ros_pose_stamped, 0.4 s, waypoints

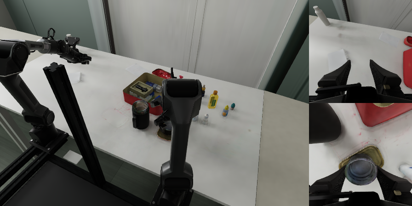R 276 -167 33, 0 -1 -100, 87 -49 0, 77. L 385 403 173, 68 19 -71, 26 -96 0, 54. Camera -285 -358 703, 67 32 -67, 43 -90 0
right_pose: {position: {x: 0.2761, y: -0.1674, z: 0.0329}, orientation: {x: 0.863, y: 0.505, z: -0.002, w: 0.003}}
right_gripper: {position: 0.0770}
left_pose: {position: {x: 0.3850, y: 0.4026, z: 0.1735}, orientation: {x: -0.917, y: -0.123, z: -0.377, w: 0.051}}
left_gripper: {position: 0.0543}

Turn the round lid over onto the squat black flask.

right_pose: {position: {x: 0.2763, y: -0.1675, z: 0.0689}, orientation: {x: 0.863, y: 0.505, z: -0.002, w: 0.003}}
right_gripper: {position: 0.0357}
left_pose: {position: {x: 0.3849, y: 0.4026, z: 0.1734}, orientation: {x: -0.917, y: -0.122, z: -0.377, w: 0.051}}
left_gripper: {position: 0.0547}
